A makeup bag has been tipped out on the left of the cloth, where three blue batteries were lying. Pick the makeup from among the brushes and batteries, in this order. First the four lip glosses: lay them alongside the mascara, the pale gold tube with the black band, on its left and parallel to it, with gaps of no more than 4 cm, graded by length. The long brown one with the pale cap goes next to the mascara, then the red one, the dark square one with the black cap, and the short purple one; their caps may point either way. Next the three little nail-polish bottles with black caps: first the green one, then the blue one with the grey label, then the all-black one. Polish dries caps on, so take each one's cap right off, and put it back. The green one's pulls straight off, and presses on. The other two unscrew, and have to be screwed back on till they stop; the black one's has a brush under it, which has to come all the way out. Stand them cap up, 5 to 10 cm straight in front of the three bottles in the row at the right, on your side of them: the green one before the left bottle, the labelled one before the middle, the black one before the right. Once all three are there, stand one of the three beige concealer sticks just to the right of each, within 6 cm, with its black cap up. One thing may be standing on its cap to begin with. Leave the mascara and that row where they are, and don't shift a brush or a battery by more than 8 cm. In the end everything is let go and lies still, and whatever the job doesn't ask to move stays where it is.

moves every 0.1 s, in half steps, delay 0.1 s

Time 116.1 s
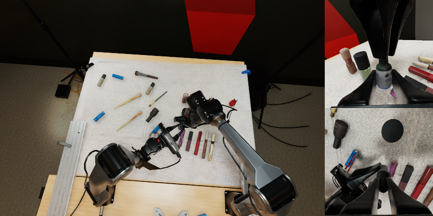C569 R527701305474597501596526494013 L527709306579509561559515421024

R498504500475596502490
R500504500471614502490
R500504500467624501490
R500502500465632503490
R500500500500500500490
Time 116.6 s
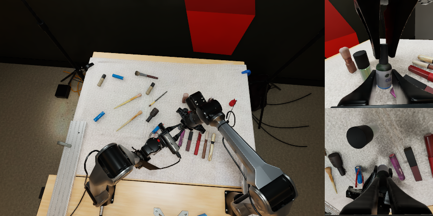C569 R527701305475597500570518431014 L527710306579510560559515421024

R500500500500500500490 L500496502
R498500500504484501490 L499496504
R498500500502494500490 L501496504
L500496502
L500496502
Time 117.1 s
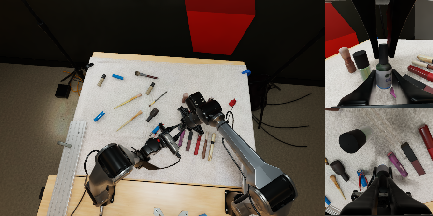C569 R527701305475597500563516424013 L527710306579510560559514420024

R500500500498514500490
R500500500492530499490
R500500500494528499490 L502498502502500498520
R500500500496518499490 L502498502500500498520
R500500500498512500490 L502498502500500498516
L498508500
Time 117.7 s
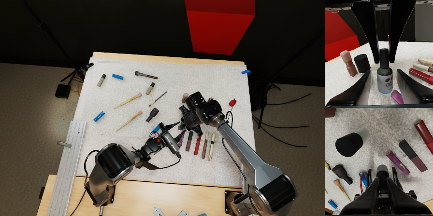C569 R527701305475597500555514418013 L527708306579507561559516421041

L496512497
L498512498
L498512498
R519504509503500496490 L478506483495500503500
R538506516503500492490 L458500468493500505500
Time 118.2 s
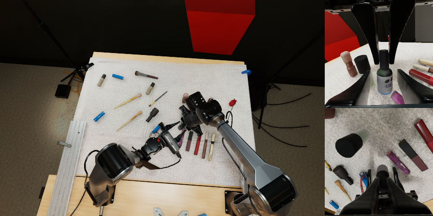C569 R527701305475597500554514417013 L527708306579507561559516421042

R559510525506500489490 L454484467
R574514531506500485490 L461466476500500500500
R582516534504500484490 L465472503493494507500
R582516534505498482490 L462484523483488518500
R582518532503498482490 L456502538472484528500
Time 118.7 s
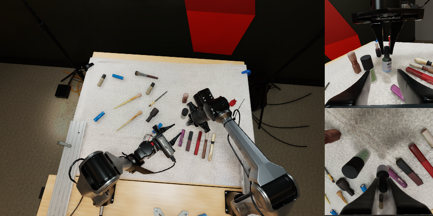C569 R538703311480598504554514417013 L520702302578510562560515421042

R583518530503496482490 L453516544465482533500
R582518532501496482490 L455518546463480533500
R582516532501496482490 L455518544463480533500
R580518534501496482490 L455518542463480533500
R580518532498496484490 L458518540461482533500
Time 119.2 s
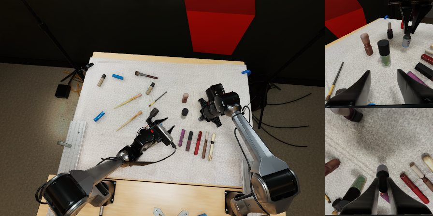C569 R553707317490599505556510418013 L512704310565541564566511425042

R565522526496496485490 L458516538461482533500
R552528518494498487490 L458514536461482533500
R531534509491498491490 L459514534461484531500
R518540503489498494490 L459514532461484531500
R510528499491498495490 L459518530459484532505
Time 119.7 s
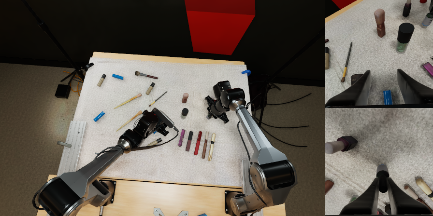C569 R563712322497600502557504418013 L505707318547569555571507430042

R508514499494498497490 L459522528457484532505
R506504499 L460520526457486532500
R507504497 L460520526457486530500
R507504497 L460520524457486530500
R507504497 L460520524457486530500
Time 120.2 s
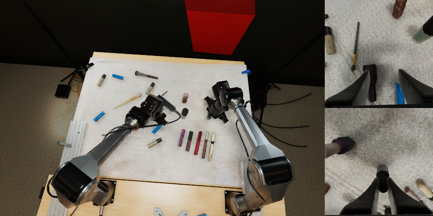C569 R563714322497600500558502418013 L499710324527590536576503435047

R507504497 L463522519459488528500
R507504497 L468526513464490525500
R506504499 L475538506473494518500
R504504499 L484544502482496514500
R502504498 L490542501488498510500
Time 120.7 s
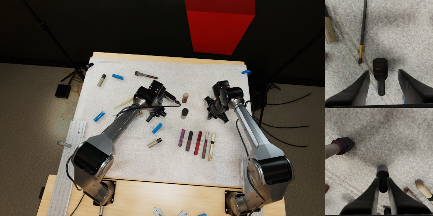C569 R564714322498600500558501419013 L494715328510598514580500440047

R502504498 L492536503491498507500
L493522503495498505500
L493516503495498503500
L493514503
L495516503495500503500
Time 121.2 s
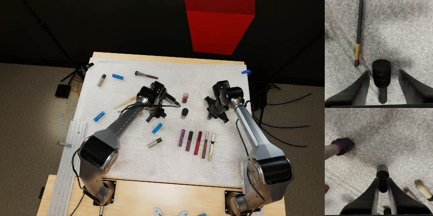C569 R564714322498600500558501419013 L494721328507599509580500440047

L493518503495500505500
L495518505495500505500
L493516503497498506500
L493510503
L492504503
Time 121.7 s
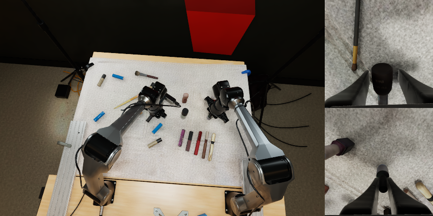C569 R564714322498600500558501419013 L494725328505600506580500440047

L493502503
L493500503
L493500503
L494500501
L496500499
hold
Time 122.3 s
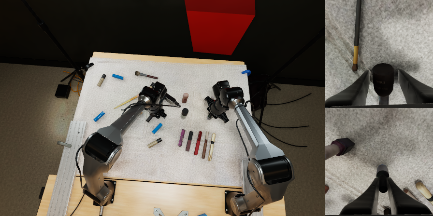C569 R564714322498600500558501419013 L493725328504600506580500441047

hold
hold
R500500498500500498517 L500500500498502500460
R500500498500500500517 L500500500500502500460
R500500500500500500513 L500500500500502500468
R493488507 L500500500500500500472
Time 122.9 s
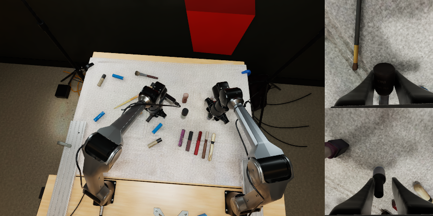C569 R565717321500600497558498418028 L493725328504600506580500441028

R491482509506500503500 L500500500500500498473
R491482509506500503500 L500500500500500498473
R491484509506500503500
R493472507510500503500 L500476502505500497490
R493460505512500504500 L500450500511500494490
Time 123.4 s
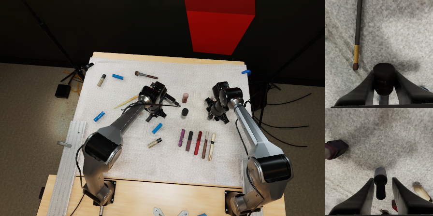C569 R565716321500600498558498418029 L493725328504600506581500441028

R495450503514500504500 L507434497510494487490
R496448501514498504500 L513426496507488481490
R496452499514498504500 L522440491496480473490
R496456497512500504500 L529454482485472467490
R489462492510500503500 L533464481479470467490
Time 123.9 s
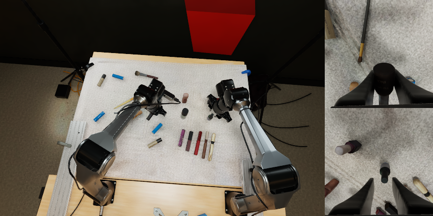C569 R565706323498600508558508419029 L494715328512599510584495446028

R480468487508498503500 L535466481475468466490
R472470484503498505500 L537468483474468468490
R463472478503498505500 L537468483472468468490
R461472478 L537472481470468469490
R459468478503500507500 L535474481468470471490
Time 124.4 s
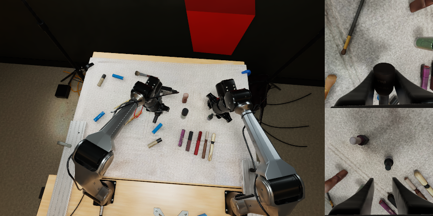C569 R561698321496599514559514420029 L500710324530595499591471469028

R459470478503498507500 L535478481466470473490
R457468478503498507500 L535480481463472474490
R457468478503498507505 L535482481461472476490
R457468480503498507505 L533482481461472476490
R457468480503498508505 L533482481459474478490
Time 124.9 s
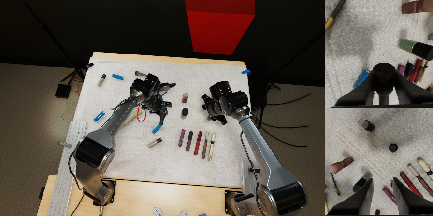C569 R553692318493598517559517422032 L506707321546588486589454497028

R457466480501498508500 L533480483459474478490
R455468479501498508500 L533478483458474480490
R455468479501498506500 L533480483456474481490
R455468477503498507500 L533480483456476481490
R457468478503498508500 L533480483454478481490
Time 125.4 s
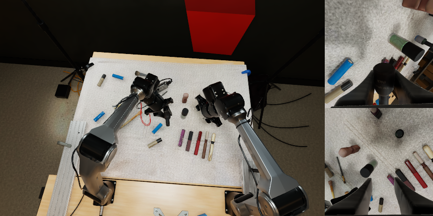C569 R544686314489598519560521423035 L511705318558577473581448527028

R457468478501498508500 L531478482454478483490
R457468480501498508500 L531478482454478485490
R455470477501498508500 L531478484454480485490
R455470477501498508500 L531478484453480487490
R455472477499498508500 L529478484451482487490
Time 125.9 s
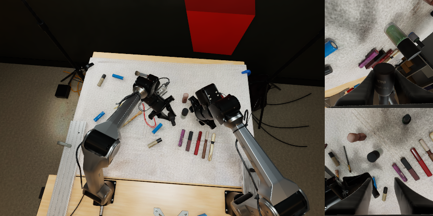C569 R536680311485597521560526424035 L516703315569562463571454554028

R458474480499498508500 L526478486453482489490
R470482484 L522482489465488489490
R474492484 L522482489465488491490
R476496486495500503500 L524480489463488491490
R479498489 L522482491467490491490
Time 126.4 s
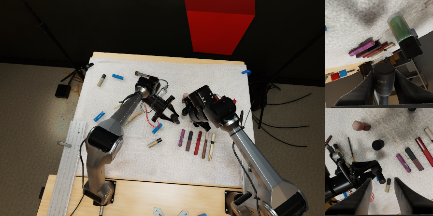C569 R529676308482596521560528425035 L519702313575549456563467571028

R487500492 L522482489467490493490
R493504495 L522482487467492493490
R495506495 L524482485467492493490
R494506497 L524484485465492493490
R494506497 L524486485462492495490
